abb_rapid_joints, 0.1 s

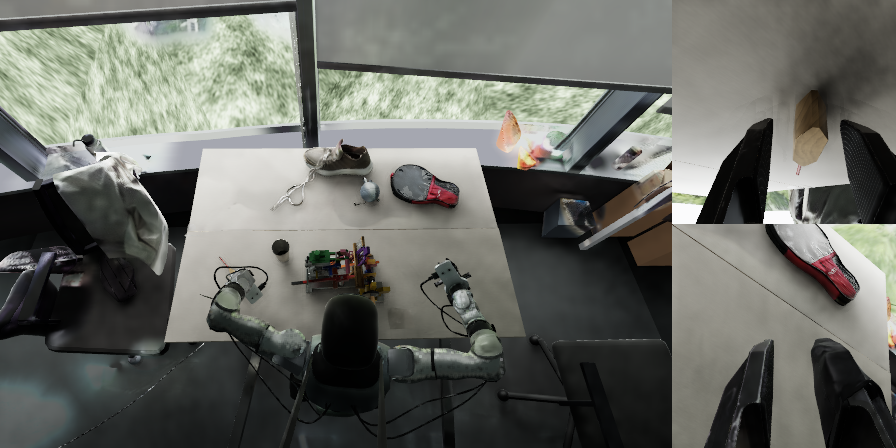R joints -12 -112 42 -11 70 -22 -2, 313 -291 157, 88 17 -43, 39 -79 48, 21. L joints -88 88 -126 6 27 1 -28, 258 377 15, 33 37 -87, -75 67 0, 37. Camera -92 37 1154, 46 1 -89, 7 -100 2
T_ROB_R: MoveAbsJ [-11.5,-111.9,42.0,-10.8,69.8,-21.8,-2.0], vmax, fine, tool0;
T_ROB_R: g_MoveTo 21.2;
T_ROB_L: MoveAbsJ [-88.5,87.9,-125.7,5.7,26.7,1.3,-27.6], vmax, fine, tool0;
T_ROB_L: g_MoveTo 36.7;

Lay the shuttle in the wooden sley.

T_ROB_R: g_MoveTo 20.6;
T_ROB_L: MoveAbsJ [-88.8,88.2,-125.7,5.7,26.9,1.2,-28.0], vmax, fine, tool0;
T_ROB_L: g_MoveTo 33.2;
